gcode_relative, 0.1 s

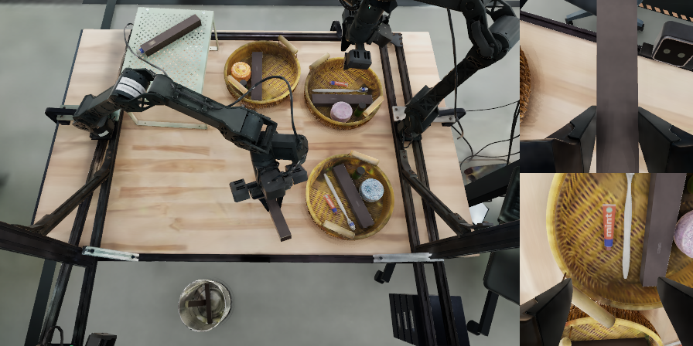R 179 -256 133, -1 13 -99, -100 2 2, 63. L -246 -45 82, -62 -19 -76, -32 95 2, 27. Camera -438 -11 854, 34 0 -94, 0 -100 0

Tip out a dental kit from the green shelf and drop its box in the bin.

T2 G91 G1 X-1.0 Y-0.1 Z0.2 A0.0 B-0.3 C-0.1 S22.4
